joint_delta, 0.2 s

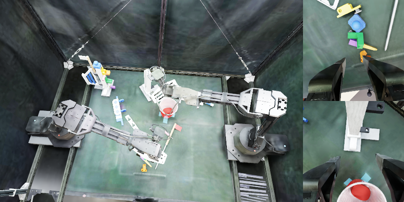R joints -17 13 7 -27 39 47, 215 8 141, 42 38 -82, 68 -73 1, 60. L joints -15 30 -16 1 86 -86, -111 42 100, 5 17 -98, -31 -93 -18, 29. Camera -229 14 984, 42 2 -91, 8 -100 1

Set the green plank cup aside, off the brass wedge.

L475519493527490499501
